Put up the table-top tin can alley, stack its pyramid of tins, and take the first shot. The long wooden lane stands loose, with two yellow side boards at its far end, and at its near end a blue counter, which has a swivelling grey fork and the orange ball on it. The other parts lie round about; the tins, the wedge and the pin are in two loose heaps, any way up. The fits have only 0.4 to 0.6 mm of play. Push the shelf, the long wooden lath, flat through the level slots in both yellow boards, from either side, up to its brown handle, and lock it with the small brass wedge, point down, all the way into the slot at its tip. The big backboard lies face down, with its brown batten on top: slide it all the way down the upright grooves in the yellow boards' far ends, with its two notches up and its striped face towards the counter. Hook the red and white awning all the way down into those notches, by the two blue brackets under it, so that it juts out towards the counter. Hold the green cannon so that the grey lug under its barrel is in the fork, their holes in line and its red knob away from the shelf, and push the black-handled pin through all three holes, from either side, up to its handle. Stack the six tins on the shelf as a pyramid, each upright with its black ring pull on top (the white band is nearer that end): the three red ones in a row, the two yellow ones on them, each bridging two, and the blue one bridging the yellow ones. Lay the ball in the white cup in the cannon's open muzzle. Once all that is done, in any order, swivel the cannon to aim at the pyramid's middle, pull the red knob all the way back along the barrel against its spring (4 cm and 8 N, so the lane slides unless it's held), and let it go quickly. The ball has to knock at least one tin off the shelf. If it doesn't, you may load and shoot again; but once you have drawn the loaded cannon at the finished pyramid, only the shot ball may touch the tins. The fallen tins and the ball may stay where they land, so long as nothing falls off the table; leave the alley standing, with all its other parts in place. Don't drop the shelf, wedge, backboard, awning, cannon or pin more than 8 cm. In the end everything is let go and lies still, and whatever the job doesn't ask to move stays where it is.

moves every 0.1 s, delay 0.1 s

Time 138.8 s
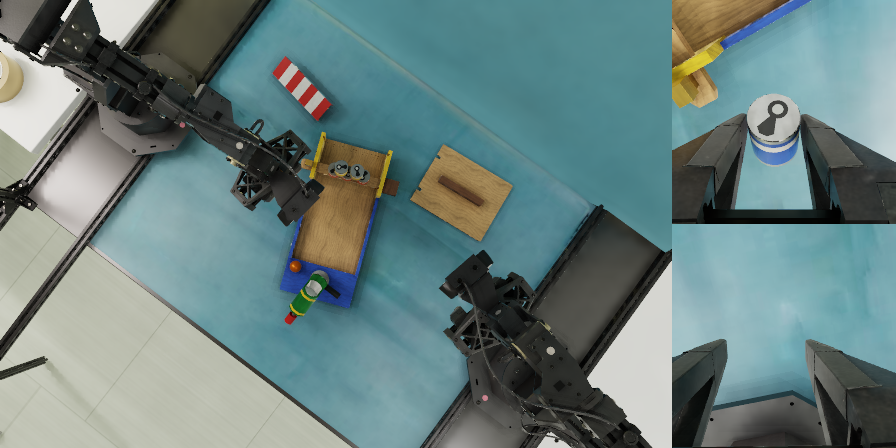C587 R561728230486598515576501565040 L479740285525596486432507427024

L545463506475483469490
L548463507476482468490
L551468508479482470490
L552471509481482471490
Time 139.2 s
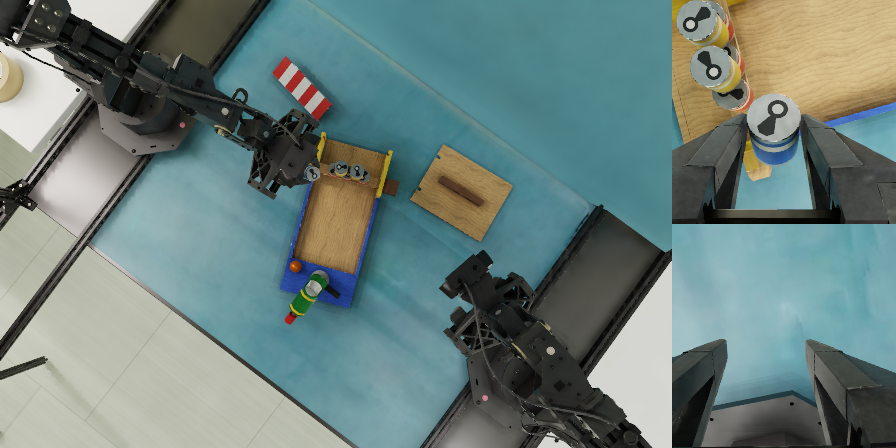C587 R561728230486598515576501565040 L494729286561573470450505413024

L544487509485483476490
L535502508488485480490
L523510506492489487490
L513513503496493492490
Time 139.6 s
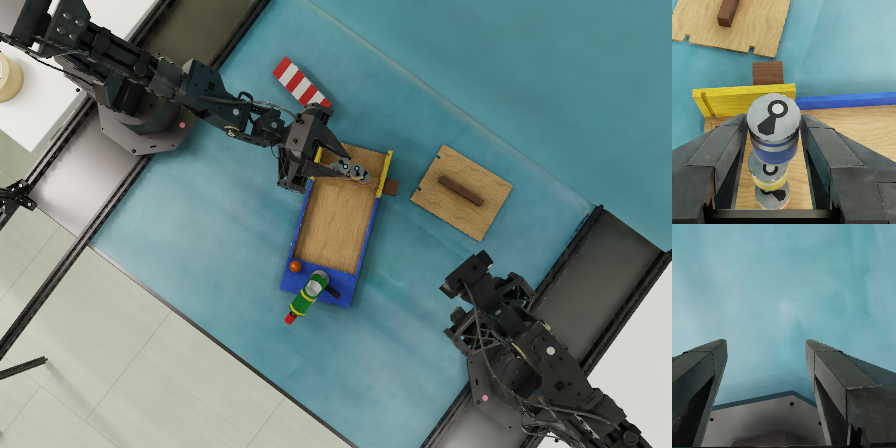C587 R561728230486598515576501565040 L508726289583548473469499405024

L506508501499497496490
L503503499
L503500500
L502499499
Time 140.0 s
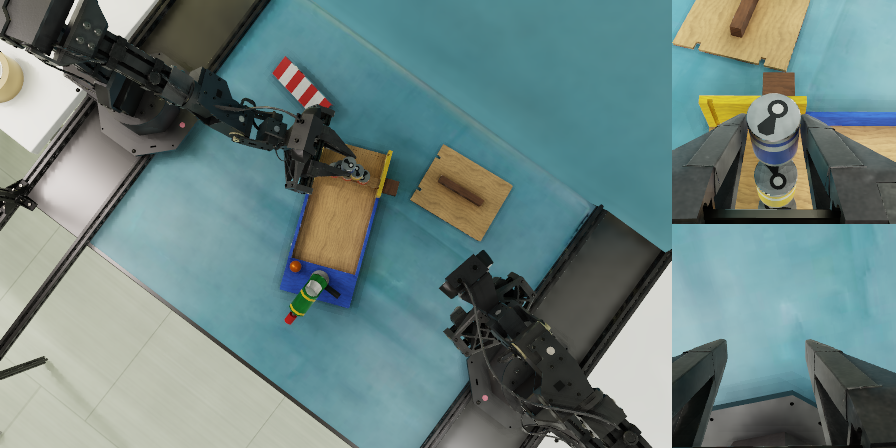C587 R561728230486598515576501565040 L510728290586544475473498404024

L502499499
L503498499
L502499500
L502498500
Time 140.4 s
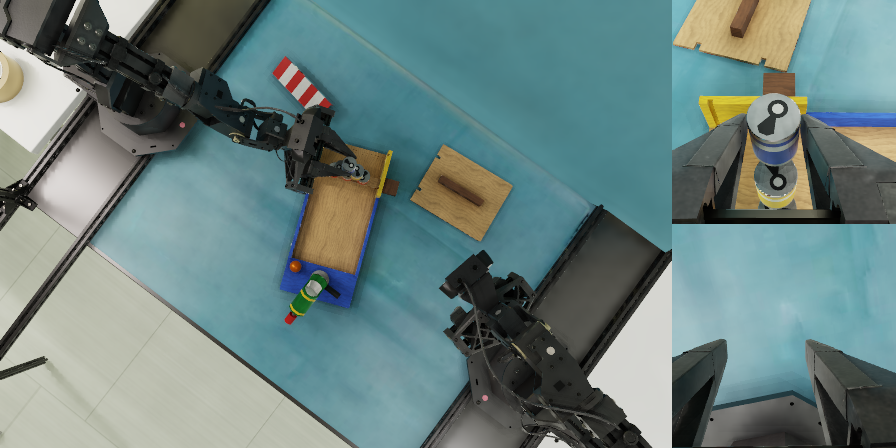C587 R561728230486598515576501565040 L510728290586544475473498404024

L502498499
L502498499
hold
L501498500
